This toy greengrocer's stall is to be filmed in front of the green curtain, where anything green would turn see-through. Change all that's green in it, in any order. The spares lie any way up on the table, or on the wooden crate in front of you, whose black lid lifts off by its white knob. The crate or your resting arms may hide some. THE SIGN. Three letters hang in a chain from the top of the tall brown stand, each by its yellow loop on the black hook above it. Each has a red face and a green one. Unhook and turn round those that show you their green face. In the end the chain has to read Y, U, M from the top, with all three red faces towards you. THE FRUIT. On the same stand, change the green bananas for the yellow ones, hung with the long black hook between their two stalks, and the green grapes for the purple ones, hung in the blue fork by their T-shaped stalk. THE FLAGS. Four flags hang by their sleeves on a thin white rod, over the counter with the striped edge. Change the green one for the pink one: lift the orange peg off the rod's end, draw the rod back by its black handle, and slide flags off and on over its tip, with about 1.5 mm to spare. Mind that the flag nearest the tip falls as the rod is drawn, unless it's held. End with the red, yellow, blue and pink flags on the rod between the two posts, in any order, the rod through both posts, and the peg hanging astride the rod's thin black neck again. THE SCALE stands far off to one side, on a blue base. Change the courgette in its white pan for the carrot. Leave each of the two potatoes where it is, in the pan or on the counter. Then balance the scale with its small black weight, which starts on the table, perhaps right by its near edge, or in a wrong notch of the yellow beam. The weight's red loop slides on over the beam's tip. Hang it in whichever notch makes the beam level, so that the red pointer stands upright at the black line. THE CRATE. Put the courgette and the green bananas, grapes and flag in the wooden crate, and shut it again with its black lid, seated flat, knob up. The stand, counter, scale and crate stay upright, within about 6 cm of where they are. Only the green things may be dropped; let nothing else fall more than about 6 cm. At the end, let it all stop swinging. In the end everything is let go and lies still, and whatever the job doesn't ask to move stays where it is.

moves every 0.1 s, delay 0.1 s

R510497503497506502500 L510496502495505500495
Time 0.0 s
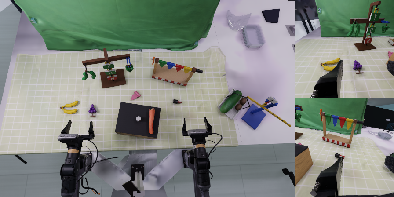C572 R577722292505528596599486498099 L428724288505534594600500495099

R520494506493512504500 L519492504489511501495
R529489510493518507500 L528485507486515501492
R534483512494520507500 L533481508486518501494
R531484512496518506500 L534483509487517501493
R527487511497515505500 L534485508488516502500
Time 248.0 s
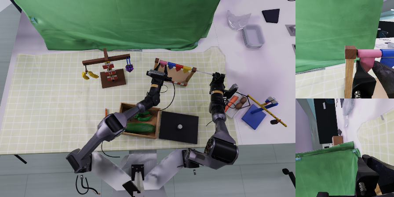C572 R614711352523535591487593467017 L535722371530513595595499470029

hold
hold
R502500499
R505500498
R507500497
R509499497
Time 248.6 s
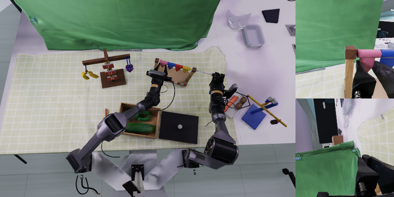C572 R613711352523535591487593467017 L535722371530512595595499470029

R511499496
R509499497
R507499498
R505499499
R505498499
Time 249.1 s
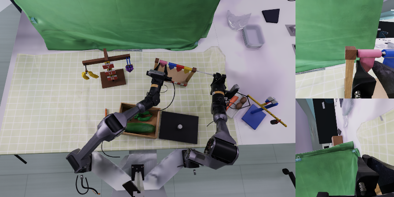C572 R615712351522536591486593467017 L535722371530512595595499470029

R505499499
R505499499
R504499499
hold
hold
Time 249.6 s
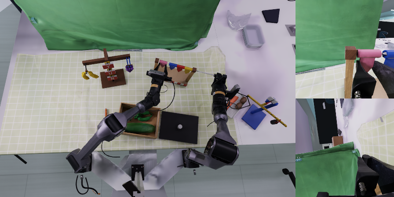C572 R616711351523535591487593467017 L535722371530512595595499470029

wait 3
R497500501 L500500499
R494500502 L499499498
R495500502 L499499498
R496501502 L500498498
R496501501 L501497499
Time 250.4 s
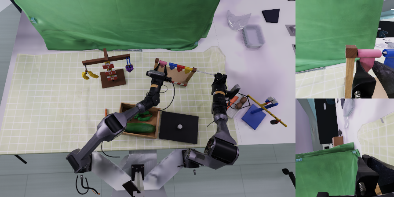C572 R616711351523535591488594467017 L535722370530513594595499470029

R496501501 L501497499
R496501501 L501497499
R496501501 L501497499
R496501501 L501497499
R497501501 L500498499
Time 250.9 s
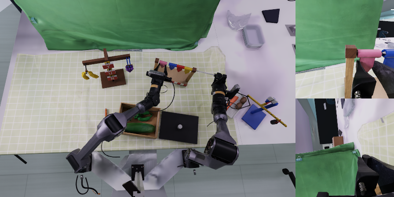C572 R616711351523535591488594467017 L535722370530513594595499470029

hold
hold
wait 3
R498500501
R497500501
R495500501
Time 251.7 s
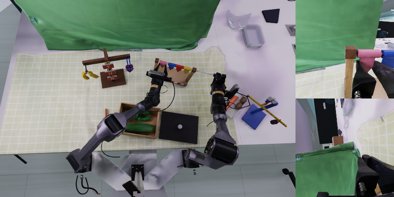C572 R615711351523535591487594467017 L535722370530513595595499470029

R495500502
R497500501
hold
hold
hold
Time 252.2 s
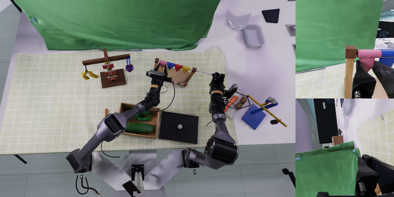C572 R613711352523535591487593467017 L535722370530513595595499470029

R496499502 L502500500
R491500503 L504500499
R487500505500499499500 L505499499
R486500506 L507499498
R492500504 L506501498
R493500504 L506501498
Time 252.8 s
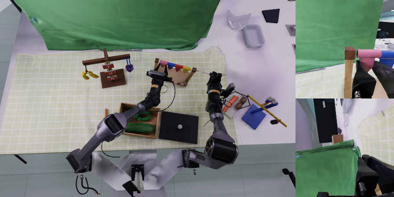C572 R609712353523535591487593467017 L535721370530512595595499470029

R493500504500499500500 L506500499
R492499504 L507500498
R491499505 L507500498
R491499505 L505500499
R491498506 L504501499
